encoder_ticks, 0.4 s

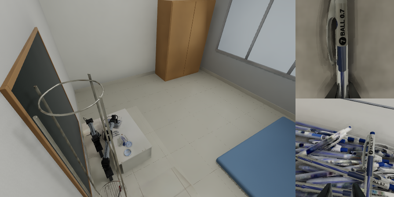R joints 58 156 144 -30 -10 -4, 336 414 364, 23 71 -66, 93 -36 -7, 19. L joints 88 158 56 16 3 47, 19 475 13, 6 6 -100, 65 -76 -1, 7. Camera -22 -1112 1944, 42 67 -61, 84 -54 0
2711,3823,3686,1703,1930,1999,19,3049,3851,2685,2233,2088,2587,7

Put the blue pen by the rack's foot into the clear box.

2711,3805,3679,1733,1928,2000,18,3062,3795,2678,2032,2122,2538,0
